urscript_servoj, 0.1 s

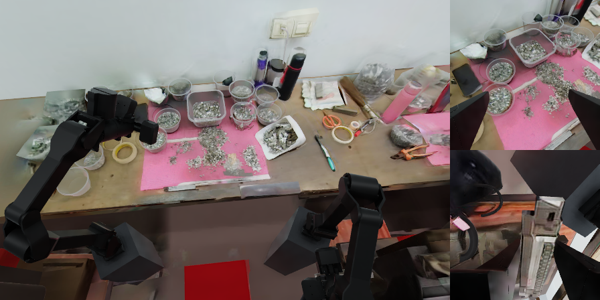R joints 105 84 55 -80 -13 69, -164 -348 97, 24 -30 -92, 97 5 23, 28. L joints 33 73 83 -51 0 -1, 309 186 317, 66 -37 -66, -48 -88 1, 86. Camera -192 -36 931, 52 -3 -85, -9 -100 -1
servoj([1.8288, 1.4677, 0.9684, -1.4010, -0.2183, 1.2091]) # right
rq_move(172) # right
servoj([0.5753, 1.2727, 1.4517, -0.8969, -0.0055, -0.0116]) # left
rq_move(0) # left

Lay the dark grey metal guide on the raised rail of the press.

servoj([1.9874, 1.4090, 0.8968, -1.3954, -0.2565, 1.3816]) # right
rq_move(255) # right
